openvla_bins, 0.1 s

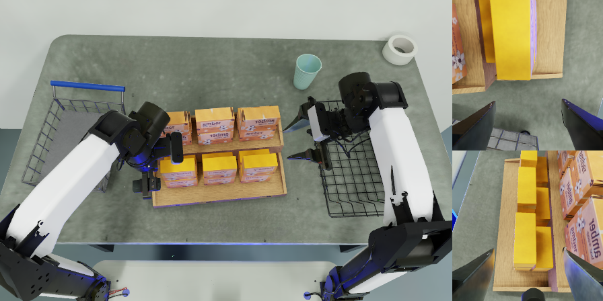R 148 -15 719, -71 31 63, -10 -93 35, 61. L -184 47 752, -4 32 95, 11 94 -31, 61. Camera 883, 3 -43 -90

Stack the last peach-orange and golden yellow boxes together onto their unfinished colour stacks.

129 130 128 128 128 128 178 126 128 127 128 128 128 180
